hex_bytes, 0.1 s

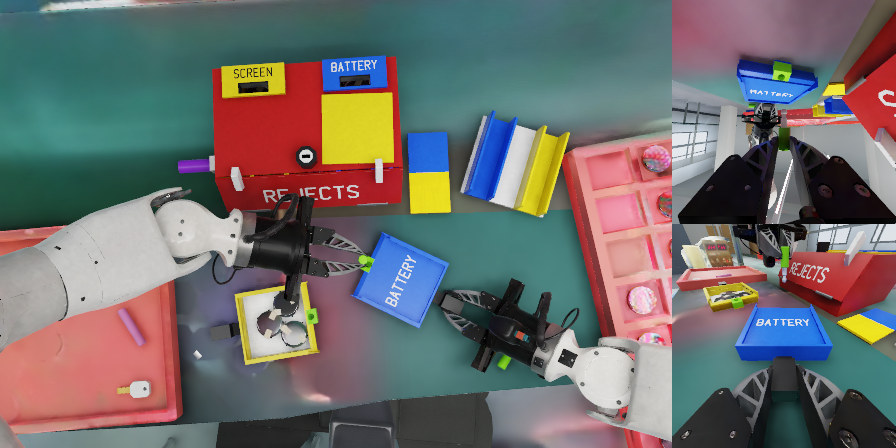R 139 856 -50, -78 50 37, 43 0 90, 22. L -7 755 19, 93 35 -13, 13 0 99, 13. Camera 868, -5 99 9, 100 5 0

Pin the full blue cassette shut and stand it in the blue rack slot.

800800800800800800EBF8357F7834800800800FFF
